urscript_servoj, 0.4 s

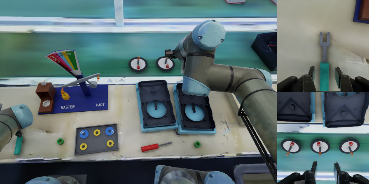R joints 81 -104 125 -145 -85 -7, 513 -200 273, 55 1 -83, 0 100 1, 35. L joints 113 -98 142 -134 -90 -167, 241 525 53, 0 0 -100, 19 -98 0, 43. Camera 4 1 799, 53 -5 -85, -3 -100 4
servoj([1.4099, -1.8096, 2.1824, -2.5354, -1.4873, -0.1236]) # right
rq_move(152) # right
servoj([1.9757, -1.7180, 2.4736, -2.3318, -1.5701, -2.9147]) # left
rq_move(130) # left

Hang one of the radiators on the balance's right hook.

servoj([1.6132, -1.4241, 2.1281, -2.9016, -1.5977, 0.0395]) # right
rq_move(153) # right
rq_move(133) # left
